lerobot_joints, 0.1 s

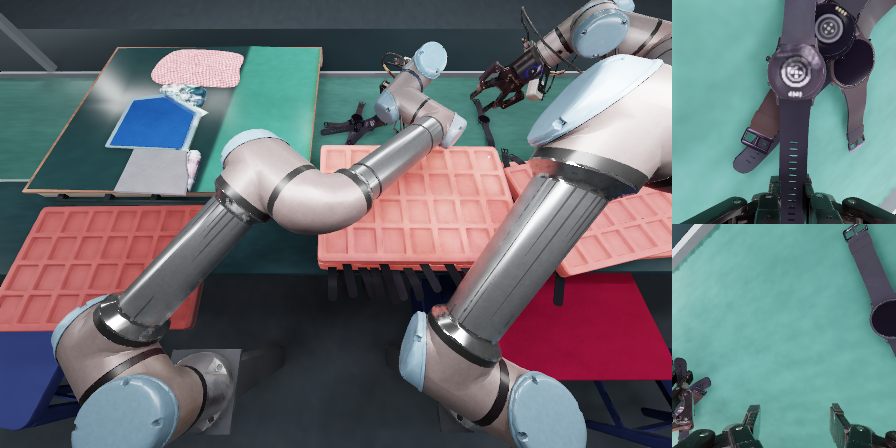R joints 60 -38 50 -88 -63 -190, 786 -465 99, 4 50 -86, -37 -79 -48, 59. L joints 45 -16 26 -117 -64 2, 861 -195 21, 51 11 -85, 56 71 43, 19. Camera 120 0 649, 40 0 -91, -1 -100 0
{"right_j1.pos": 60.2, "right_j2.pos": -38.4, "right_j3.pos": 49.5, "right_j4.pos": -88.0, "right_j5.pos": -63.0, "right_j6.pos": -189.9, "right_grip.pos": 68, "left_j1.pos": 45.3, "left_j2.pos": -16.2, "left_j3.pos": 25.8, "left_j4.pos": -117.4, "left_j5.pos": -63.8, "left_j6.pos": 2.2, "left_grip.pos": 21}

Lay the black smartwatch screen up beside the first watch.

{"right_j1.pos": 59.8, "right_j2.pos": -37.1, "right_j3.pos": 46.3, "right_j4.pos": -80.8, "right_j5.pos": -59.7, "right_j6.pos": -188.3, "right_grip.pos": 67, "left_j1.pos": 45.3, "left_j2.pos": -17.1, "left_j3.pos": 26.0, "left_j4.pos": -116.9, "left_j5.pos": -63.8, "left_j6.pos": 2.2, "left_grip.pos": 0}
